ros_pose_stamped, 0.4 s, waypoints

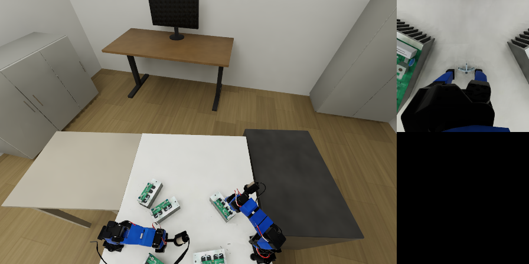R 149 -171 107, 11 11 -99, -75 -64 -16, 31. L -3 107 21, 0 -2 -100, 100 7 0, 35. Camera -80 -37 876, 64 3 -77, 7 -100 1
right_pose: {position: {x: 0.1491, y: -0.1713, z: 0.1073}, orientation: {x: -0.904, y: 0.420, z: -0.028, w: 0.075}}
right_gripper: {position: 0.0311}
left_pose: {position: {x: -0.0026, y: 0.1068, z: 0.0210}, orientation: {x: 0.683, y: 0.730, z: -0.007, w: 0.005}}
left_gripper: {position: 0.0353}

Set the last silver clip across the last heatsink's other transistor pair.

right_pose: {position: {x: 0.1493, y: -0.1713, z: 0.1071}, orientation: {x: -0.904, y: 0.420, z: -0.028, w: 0.075}}
left_pose: {position: {x: 0.0004, y: 0.1104, z: 0.0152}, orientation: {x: 0.683, y: 0.730, z: -0.006, w: 0.004}}
left_gripper: {position: 0.0312}
